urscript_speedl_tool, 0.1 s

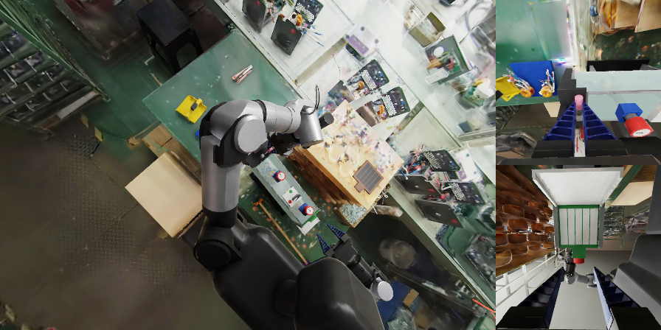R 451 797 -197, -61 24 76, -78 0 -63, 60. L 225 807 148, -9 99 -8, 63 0 -77, 14. Camera 1058, 15 98 10, 99 -16 0

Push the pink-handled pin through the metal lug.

speedl(in_tool([0.000, 0.000, 0.000, 0.00, 0.00, 0.00]), a=5) # right
rq_move(106) # right
speedl(in_tool([-0.020, 0.001, 0.002, 0.00, 0.00, 0.00]), a=5) # left
rq_move(255) # left
